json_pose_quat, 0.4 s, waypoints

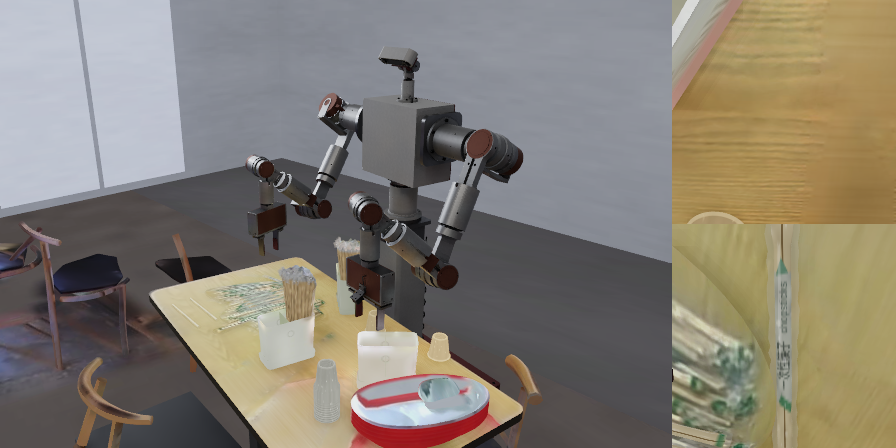R 431 -223 117, 0 0 -100, -95 -31 0, 63. L 472 432 152, 0 1 -100, 1 -100 -1, 84. Camera 1325 1547 933, -52 -78 -34, -83 56 0
{"right": {"position": [0.431, -0.223, 0.117], "rotation": [0.000, 0.810, -0.587, -0.002], "gripper": 0.063}, "left": {"position": [0.472, 0.432, 0.152], "rotation": [0.007, -1.000, -0.007, 0.001], "gripper": 0.084}}

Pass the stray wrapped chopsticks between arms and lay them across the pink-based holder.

{"right": {"position": [0.431, -0.223, 0.102], "rotation": [0.000, 0.812, -0.584, -0.001], "gripper": 0.056}, "left": {"rotation": [0.007, -1.000, -0.008, 0.001]}}
